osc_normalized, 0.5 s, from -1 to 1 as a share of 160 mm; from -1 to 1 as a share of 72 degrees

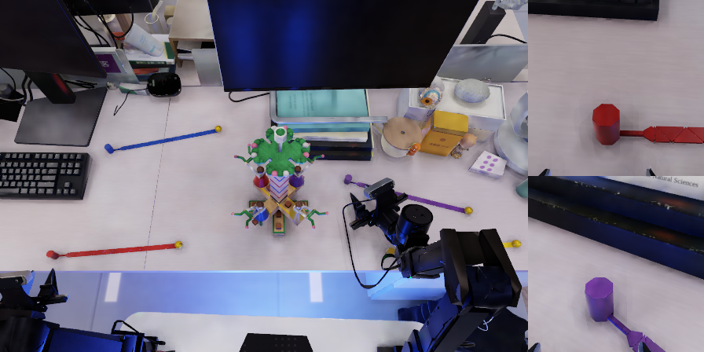R 398 -216 37, 81 47 -35, 51 -86 0, 45. L 158 571 45, 90 13 -42, 14 -99 0, 45. Camera 13 3 945, 43 4 -90, 4 -100 -3

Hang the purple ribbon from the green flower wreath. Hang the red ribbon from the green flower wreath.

[0.269, 0.154, -0.108, 0.000, -0.001, 0.021, -0.04, 0.302, 0.042, -0.134, 0.002, 0.000, 0.000, -0.05]
